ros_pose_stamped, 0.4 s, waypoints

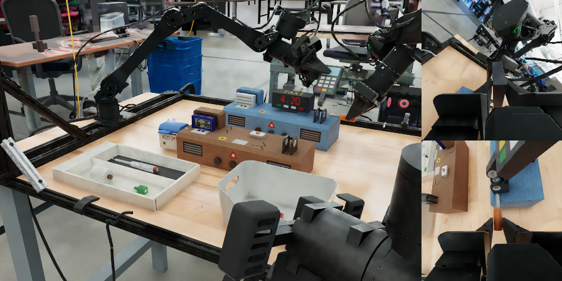R 152 -224 100, -20 50 -84, 96 -5 -26, 14. L 221 -136 187, -30 -92 -25, -70 4 72, 18. Camera -844 -372 426, 81 45 -38, 49 -87 -1
right_pose: {position: {x: 0.1519, y: -0.2237, z: 0.1002}, orientation: {x: -0.719, y: -0.634, z: -0.096, w: 0.266}}
right_gripper: {position: 0.0145}
left_pose: {position: {x: 0.2205, y: -0.1359, z: 0.1869}, orientation: {x: 0.682, y: -0.398, z: 0.127, w: 0.601}}
left_gripper: {position: 0.0179}

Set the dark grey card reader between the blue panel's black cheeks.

right_pose: {position: {x: 0.1519, y: -0.2236, z: 0.1002}, orientation: {x: -0.719, y: -0.635, z: -0.096, w: 0.266}}
right_gripper: {position: 0.0000}
left_pose: {position: {x: 0.2204, y: -0.1358, z: 0.1813}, orientation: {x: 0.682, y: -0.398, z: 0.127, w: 0.600}}
left_gripper: {position: 0.0000}
